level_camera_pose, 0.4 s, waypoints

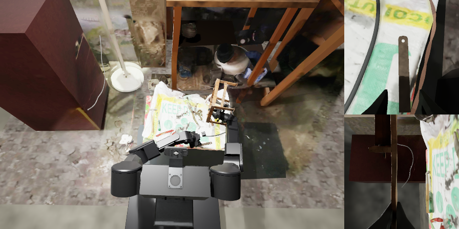R 275 1099 682, -84 1 54, 0 100 -2, 3. L 196 1190 474, 63 76 12, 19 -1 -98, 33. Camera 1262, 0 86 51, 100 0 0
R569775420416501554500600498003 L549797369563576512519499402033

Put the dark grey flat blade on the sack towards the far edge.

R569775420416501554500600498000 L550797368564576512518500402034
